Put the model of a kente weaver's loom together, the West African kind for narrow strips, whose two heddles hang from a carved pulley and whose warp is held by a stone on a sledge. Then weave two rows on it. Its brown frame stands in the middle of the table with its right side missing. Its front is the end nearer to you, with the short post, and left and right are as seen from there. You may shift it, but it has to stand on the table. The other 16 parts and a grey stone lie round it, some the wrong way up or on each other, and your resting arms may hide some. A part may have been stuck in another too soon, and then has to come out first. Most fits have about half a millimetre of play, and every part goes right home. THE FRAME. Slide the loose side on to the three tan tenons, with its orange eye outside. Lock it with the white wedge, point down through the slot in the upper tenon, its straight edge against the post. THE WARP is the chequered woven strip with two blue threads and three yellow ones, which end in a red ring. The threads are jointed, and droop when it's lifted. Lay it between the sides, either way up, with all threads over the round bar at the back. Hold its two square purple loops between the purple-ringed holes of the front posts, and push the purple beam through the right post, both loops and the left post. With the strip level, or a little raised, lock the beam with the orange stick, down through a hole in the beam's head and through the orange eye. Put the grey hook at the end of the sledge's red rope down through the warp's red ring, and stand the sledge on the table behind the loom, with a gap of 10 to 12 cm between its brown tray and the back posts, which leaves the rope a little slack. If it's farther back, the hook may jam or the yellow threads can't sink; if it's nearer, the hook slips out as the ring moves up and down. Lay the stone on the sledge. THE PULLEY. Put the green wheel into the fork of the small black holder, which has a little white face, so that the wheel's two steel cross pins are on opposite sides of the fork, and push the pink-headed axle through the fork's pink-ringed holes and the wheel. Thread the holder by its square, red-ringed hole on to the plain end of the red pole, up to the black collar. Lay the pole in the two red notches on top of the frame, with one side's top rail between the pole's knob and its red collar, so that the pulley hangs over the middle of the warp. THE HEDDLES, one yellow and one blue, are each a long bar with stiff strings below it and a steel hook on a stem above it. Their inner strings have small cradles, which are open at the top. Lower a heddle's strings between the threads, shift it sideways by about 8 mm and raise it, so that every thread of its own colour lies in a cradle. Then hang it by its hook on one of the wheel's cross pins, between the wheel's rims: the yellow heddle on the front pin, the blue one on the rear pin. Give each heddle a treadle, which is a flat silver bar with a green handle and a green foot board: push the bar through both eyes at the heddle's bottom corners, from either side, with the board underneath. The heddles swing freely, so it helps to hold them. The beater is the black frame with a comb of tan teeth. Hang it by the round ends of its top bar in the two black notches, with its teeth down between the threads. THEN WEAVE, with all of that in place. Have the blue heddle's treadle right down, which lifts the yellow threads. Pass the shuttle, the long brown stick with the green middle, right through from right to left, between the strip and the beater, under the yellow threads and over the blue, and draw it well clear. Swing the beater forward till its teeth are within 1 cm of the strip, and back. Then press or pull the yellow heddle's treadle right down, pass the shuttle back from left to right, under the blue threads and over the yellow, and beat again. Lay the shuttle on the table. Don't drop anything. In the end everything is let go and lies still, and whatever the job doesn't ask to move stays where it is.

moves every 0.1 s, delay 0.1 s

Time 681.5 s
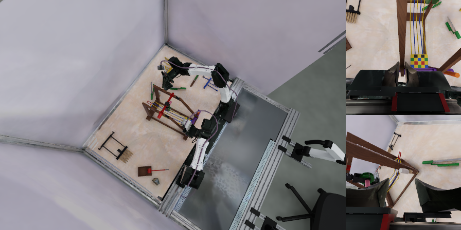C574 R480782383422534447482569570078 L518783304428557540549500587027

L501499502
L501499503
L501499503
L501499503
L501499503
L501499503
L501499503
L501499503
L501499503
L501499503
L501499503
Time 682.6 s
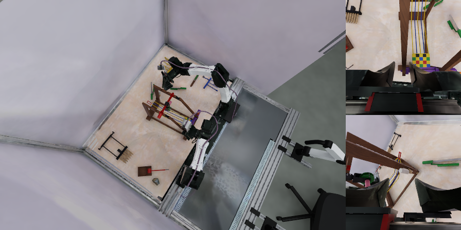C574 R480782383422534447482569570078 L517783303428557540549501587042

L501499503
L501499503
L501499503
L501499503
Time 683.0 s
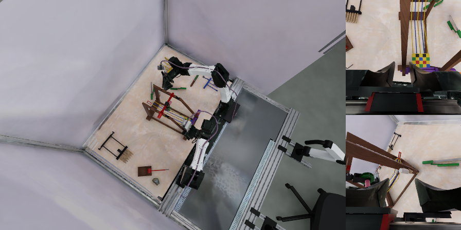C574 R480782383422534447482569570078 L518783303428557540548500588042

L501499503
L501499503
L501499503
L500499502
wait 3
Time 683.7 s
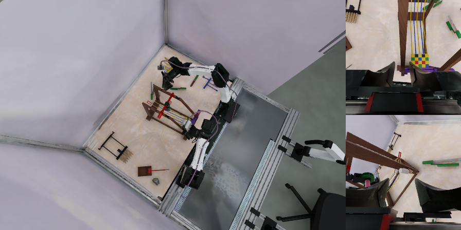C574 R480782383422534447482569570078 L518783304428557540548499588042

hold
L508492493500499499500
L516485486501499499500
L513483476503496496500
L504487468503493495500
L492493468501492496500
